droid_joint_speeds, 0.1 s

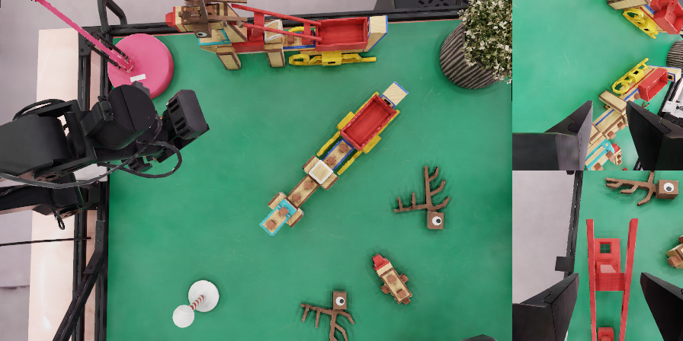R joints 67 100 72 -47 26 60, -307 -248 113, -4 50 -87, 100 7 0, 52. L joints 21 71 60 -45 0 -90, 106 159 209, 19 -54 -82, 31 -76 57, 28. Camera 13 -20 822, 5 13 -99, 0 -99 -13

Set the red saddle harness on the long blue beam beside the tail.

[-0.03, 0.03, -0.02, 0.07, -0.01, -0.04, 0.32, 0.00, 0.00, 0.00, 0.00, 0.00, 0.00, 0.64]
